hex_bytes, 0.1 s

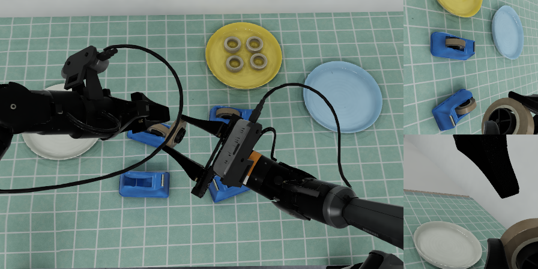R -19 632 237, -87 3 49, 46 -32 83, 51. L -66 581 249, 69 67 29, 72 -69 -11, 55. Camera 858, 3 93 36, 100 -3 0

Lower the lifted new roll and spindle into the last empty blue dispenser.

7D57FF8587EC7ED8028F680C7DA7E286880F8BD9F5
